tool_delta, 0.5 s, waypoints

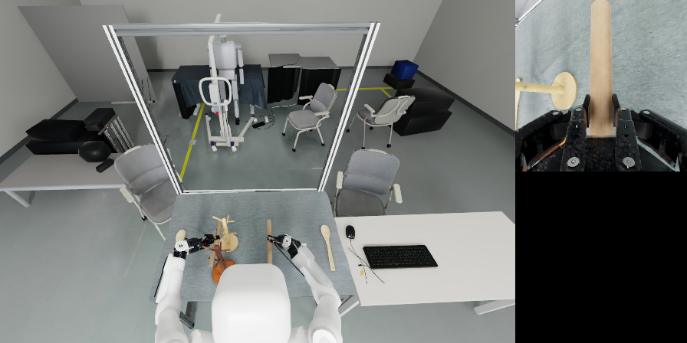R 64 1123 565, -50 73 46, 81 58 -4, 27. L -236 1097 558, 78 40 47, -43 90 -7, 27. Camera 1278, 0 71 71, 100 0 0

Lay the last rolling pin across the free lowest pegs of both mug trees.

R465399515526499519473 L508508512500501500523
